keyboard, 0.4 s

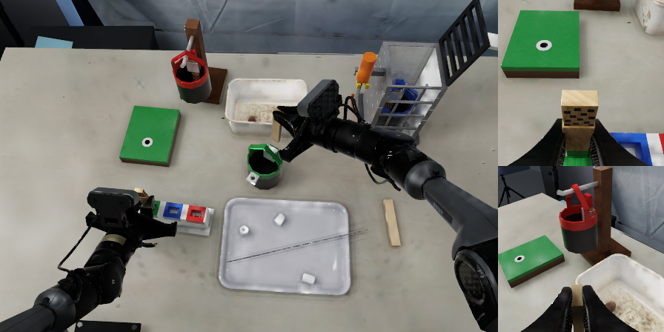R 42 656 429, -74 35 58, 63 6 77, 7. L -224 756 297, 11 57 82, 99 1 -13, 17. Camera 850, -2 90 44, 100 3 0

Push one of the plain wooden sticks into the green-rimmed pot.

R> a3 f24 s5 i1 q2 l1 x7 L> a1 x17
